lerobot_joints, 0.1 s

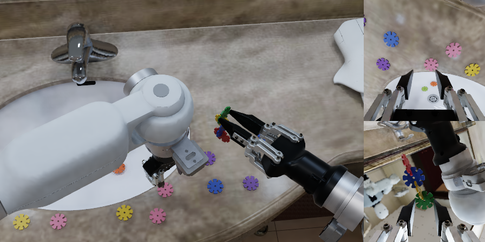R joints -17 13 -48 112 -92 -23 17, 502 -144 274, 70 72 -1, -66 65 38, 31. L joints -9 -77 54 -74 25 2 82, 515 -47 47, 6 -4 -100, -54 84 -7, 44. Camera 82 -33 963, 52 -4 -85, -8 -100 0
{"right_j1.pos": -16.8, "right_j2.pos": 12.9, "right_j3.pos": -47.7, "right_j4.pos": 111.9, "right_j5.pos": -92.2, "right_j6.pos": -23.4, "right_j7.pos": 16.6, "right_grip.pos": 30, "left_j1.pos": -8.5, "left_j2.pos": -77.4, "left_j3.pos": 54.0, "left_j4.pos": -74.2, "left_j5.pos": 24.7, "left_j6.pos": 2.1, "left_j7.pos": 82.1, "left_grip.pos": 42}

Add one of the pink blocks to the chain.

{"right_j1.pos": -16.7, "right_j2.pos": 12.6, "right_j3.pos": -47.5, "right_j4.pos": 111.8, "right_j5.pos": -92.1, "right_j6.pos": -23.7, "right_j7.pos": 17.1, "right_grip.pos": 17, "left_j1.pos": -8.2, "left_j2.pos": -78.1, "left_j3.pos": 55.5, "left_j4.pos": -70.8, "left_j5.pos": 23.5, "left_j6.pos": 0.3, "left_j7.pos": 82.4, "left_grip.pos": 43}
